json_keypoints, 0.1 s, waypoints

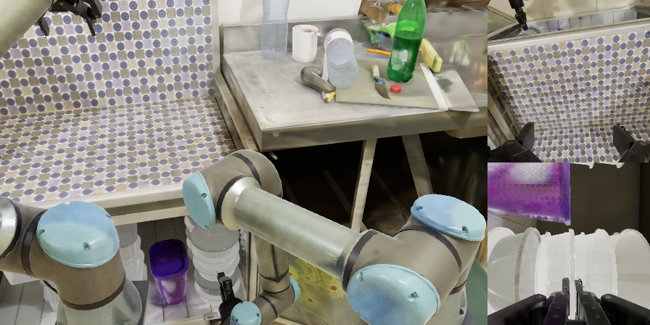R 417 84 166, 97 23 -1, 1 1 100, 8. L 368 369 953, 47 -1 -88, -2 100 -2, 88. Camera -562 66 1242, 83 -4 -55, -5 -100 0
{"right": {"points": [300.0, 56.7, 167.4, 416.7, 83.9, 152.5, 416.9, 84.1, 180.3]}, "left": {"points": [311.4, 370.2, 1059.0, 367.2, 423.0, 952.3, 369.4, 315.5, 954.5]}}

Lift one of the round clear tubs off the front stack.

{"right": {"points": [289.7, 57.2, 168.6, 406.7, 83.4, 158.5, 406.7, 83.6, 178.5]}}
